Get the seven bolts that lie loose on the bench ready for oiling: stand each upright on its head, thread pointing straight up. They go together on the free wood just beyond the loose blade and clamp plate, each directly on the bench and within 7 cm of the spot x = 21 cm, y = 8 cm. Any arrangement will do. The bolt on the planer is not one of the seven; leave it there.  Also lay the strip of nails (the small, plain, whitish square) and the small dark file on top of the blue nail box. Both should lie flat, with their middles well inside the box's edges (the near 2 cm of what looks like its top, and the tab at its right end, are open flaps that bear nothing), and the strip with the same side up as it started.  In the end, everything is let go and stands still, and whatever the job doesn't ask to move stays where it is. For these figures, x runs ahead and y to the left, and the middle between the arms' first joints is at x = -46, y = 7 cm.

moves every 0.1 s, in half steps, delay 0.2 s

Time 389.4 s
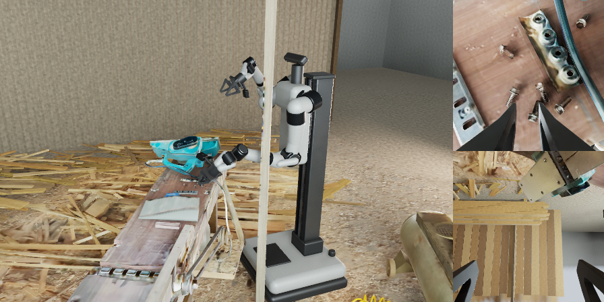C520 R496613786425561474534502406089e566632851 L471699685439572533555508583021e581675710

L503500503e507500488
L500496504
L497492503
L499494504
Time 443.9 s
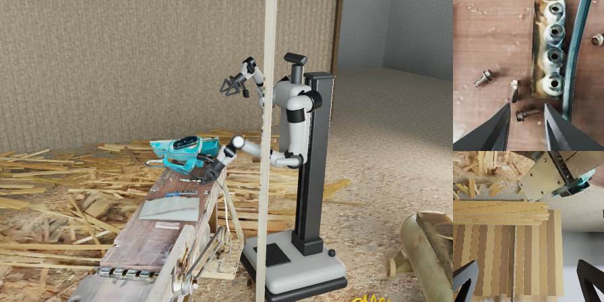C520 R496613786425561474534502406089e566632851 L473703694438578502509504599025e582673701

hold
L500488500
L500472500
L502472501500500500506
L497472501
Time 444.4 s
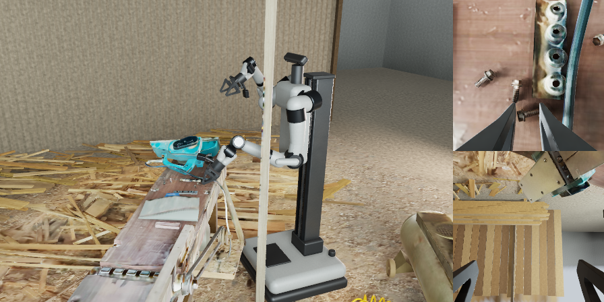C520 R496613786425561474534502406089e566632851 L473702693439579502509504600022e582673700

L498484506
L498492506
L498494506
L498494506
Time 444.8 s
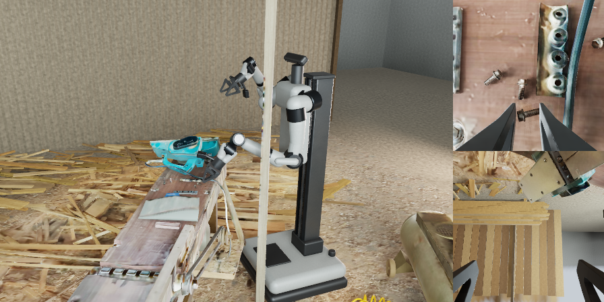C520 R496613786425561474534502406089e566632851 L473700693438579502509504600022e581672700

L498494506
L498494506
L499494504
L499496502
hold
